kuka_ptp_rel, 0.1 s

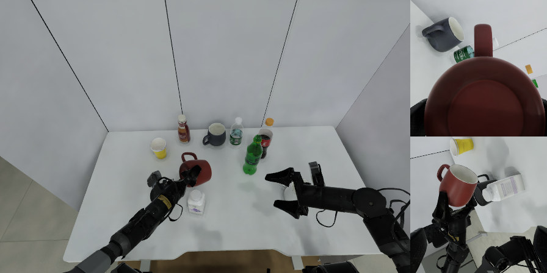R joints 7 52 -46 58 63 26, 194 -128 265, 38 79 -48, -39 -33 -86, 100. L joints -29 64 -25 15 -24 -76, 292 123 197, 80 -56 -22, -9 -47 88, 93. Camera -63 68 844, 63 0 -78, -2 -100 -2

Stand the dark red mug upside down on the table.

R: PTP_REL {A1 0.68, A2 -0.81, A3 0.39, A4 -1.64, A5 -0.81, A6 -0.51}
R: GRIP(99.8)
L: PTP_REL {A1 1.57, A2 0.35, A3 0.14, A4 -0.62, A5 0.55, A6 1.78}
L: GRIP(81.5)
